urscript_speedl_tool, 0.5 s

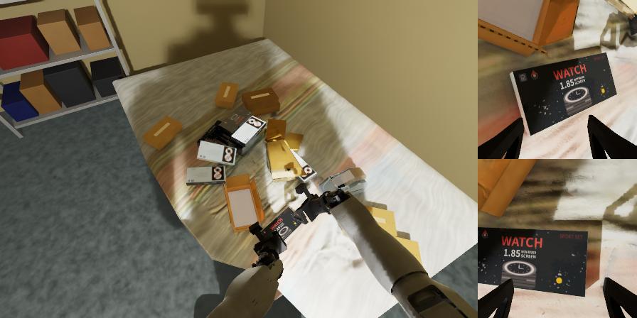R 254 925 426, -45 86 23, 69 18 70, 77. L 125 924 308, 16 74 66, 80 -48 36, 55. Base. Camera 1045, 0 80 60, 100 0 0

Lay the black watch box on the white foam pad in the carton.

speedl(in_tool([-0.003, 0.008, 0.010, 0.06, -0.02, -0.03]), a=5) # right
rq_move(34) # right
speedl(in_tool([-0.007, 0.007, 0.002, -0.01, 0.00, 0.01]), a=5) # left
rq_move(95) # left
set_base([0.000, 0.000, 0.000])
